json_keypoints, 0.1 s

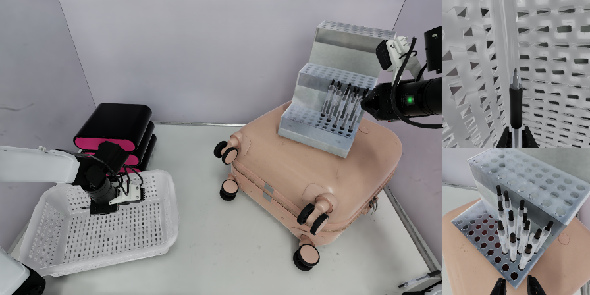R 309 -299 401, 79 19 -59, 22 -97 -1, 17. L 288 332 52, 34 13 -93, -91 -19 -36, 8. Camera -176 8 685, 76 1 -65, 3 -100 2
{"right": {"points": [214.4, -321.8, 471.3, 304.9, -281.3, 401.3, 313.2, -317.4, 400.8]}, "left": {"points": [247.3, 316.3, 163.4, 275.2, 329.2, 46.5, 300.8, 334.4, 56.5]}}

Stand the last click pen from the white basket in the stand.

{"right": {"points": [195.6, -279.2, 471.9, 288.6, -230.4, 405.1, 296.1, -295.9, 400.4]}, "left": {"points": [236.2, 306.0, 233.8, 268.7, 317.2, 118.4, 286.7, 322.1, 125.7]}}
